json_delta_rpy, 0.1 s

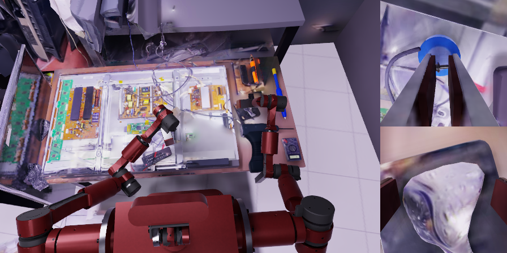R 651 -400 7, 43 0 -90, -1 -100 -1, 76. L 477 58 43, 0 0 -100, -97 -26 0, 9. Camera -4 -47 1244, 40 -1 -92, -7 -100 -1

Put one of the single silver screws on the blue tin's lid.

{"left": {"position": {"x": 0.3, "y": -0.2, "z": -3.9}, "grip": 0.00}}
